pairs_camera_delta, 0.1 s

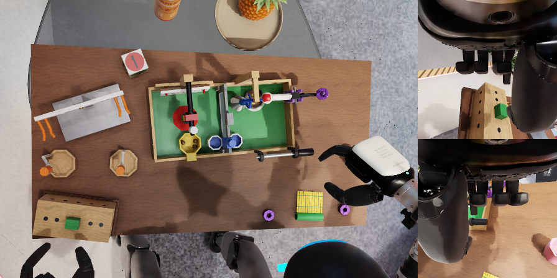R 256 73 783, -49 10 86, 19 98 0, 47, tips -30 -66 207, -29 -130 217, -11 -72 124, 12 -75 124, 33 -86 130. L -277 211 681, -1 -73 68, -97 -16 -18, 47, tips 3 71 202, 4 135 209, 10 76 122, 32 81 120, 54 87 122. Camera 1016, 18 4 -98

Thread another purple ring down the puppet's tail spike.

R: position x=-16 y=+31 z=+22 rotation rx=+1.7 ry=+1.7 rz=-3.6 grip=+9 thumb thumb_x=+0 thumb_y=+0 thumb_z=+0 index index_x=+0 index_y=-1 index_z=+0 ring ring_x=+0 ring_y=+0 ring_z=+0 | L: rotation rx=+0.0 ry=+0.0 rz=+0.1 grip=+6 thumb thumb_x=+0 thumb_y=+1 thumb_z=+0 index index_x=+0 index_y=+0 index_z=+0
